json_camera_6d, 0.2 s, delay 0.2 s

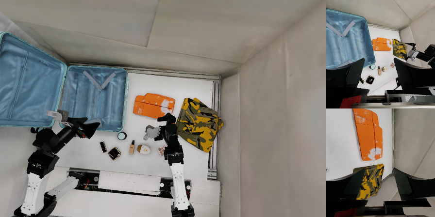R 18 75 952, -35 -54 77, 18 -84 -51, 95. L -354 63 798, 50 -67 54, 83 21 -51, 95. Camera 1170, 1 -16 -99
{"right": {"position": [0.018, 0.075, 0.952], "rotation": [-0.918, 0.043, -0.394, 0.179, -0.842, -0.508], "gripper": 0.095}, "left": {"position": [-0.354, 0.063, 0.798], "rotation": [-0.226, -0.707, -0.671, 0.834, 0.215, -0.508], "gripper": 0.095}}

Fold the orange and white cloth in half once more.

{"right": {"position": [0.010, 0.091, 0.940], "rotation": [-0.903, 0.033, -0.428, 0.204, -0.845, -0.494], "gripper": 0.095}, "left": {"position": [-0.354, 0.063, 0.798], "rotation": [-0.226, -0.706, -0.671, 0.834, 0.215, -0.507], "gripper": 0.095}}
